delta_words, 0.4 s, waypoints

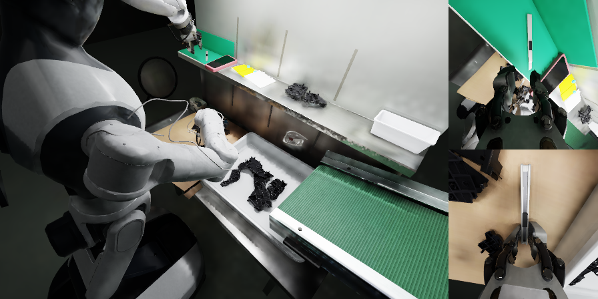R -34 790 785, 15 95 27, 87 0 -49, 14. L -132 376 1068, 29 85 43, 94 -33 1, 27. Camera 803, 0 71 70, 100 0 0

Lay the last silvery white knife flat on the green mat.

R away 1 tipaway 0 open 16 L left 24 up 5 near 44 tipaway 5 tipleft 1 open 1
